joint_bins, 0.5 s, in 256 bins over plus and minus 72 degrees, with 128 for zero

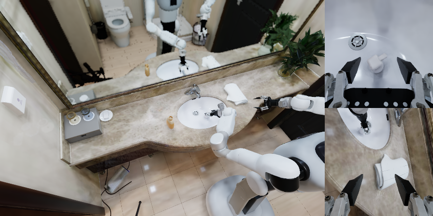R joints 2 15 -50 124 17 -35 -18, 493 -188 178, 63 31 -71, 77 -19 61, 65. L joints 13 -75 44 -62 -90 19 -53, 658 59 -75, 62 6 -78, 9 -100 0, 75. Camera 23 748 1217, 53 -19 -83, -33 -94 1

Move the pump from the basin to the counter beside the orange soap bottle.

128 128 128 128 128 128 128 161 128 124 128 139 125 133 133 189
